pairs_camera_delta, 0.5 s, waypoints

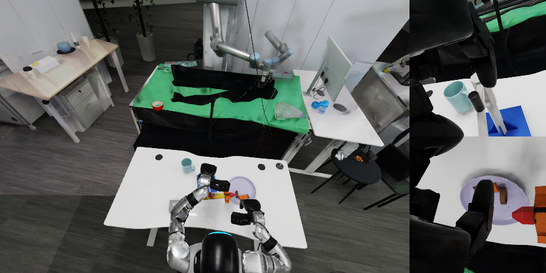R 213 422 979, -20 69 70, -26 -72 64, 47, tips -11 55 133, -10 112 130, -48 45 62. L 34 240 1005, -6 59 80, -47 69 -55, 53, tips 4 -56 133, 3 -117 133, -40 -46 63. Camera 1163, 2 -66 -75

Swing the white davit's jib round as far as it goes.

R: position x=+0 y=+0 z=+0 rotation rx=+0.1 ry=-0.1 rz=+0.0 grip=+6 thumb thumb_x=+0 thumb_y=+1 thumb_z=+0 index index_x=+0 index_y=+0 index_z=+0 | L: position x=-6 y=+19 z=+18 rotation rx=-0.1 ry=+0.1 rz=-0.2 grip=-2 thumb thumb_x=+0 thumb_y=+0 thumb_z=+0 index index_x=+0 index_y=+0 index_z=+0
